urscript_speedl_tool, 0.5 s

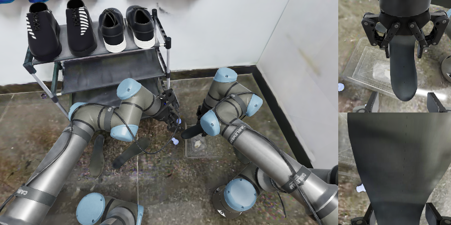R 147 747 416, -16 97 -20, 24 -16 -96, 68. L 36 669 404, 59 81 6, 26 -11 -96, 65. Camera 1007, -1 82 57, 100 1 0

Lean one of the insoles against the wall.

speedl(in_tool([0.000, 0.000, 0.000, 0.00, 0.00, 0.00]), a=5) # right
rq_move(175) # right
speedl(in_tool([-0.007, -0.007, -0.034, -0.01, -0.04, 0.09]), a=5) # left
rq_move(153) # left
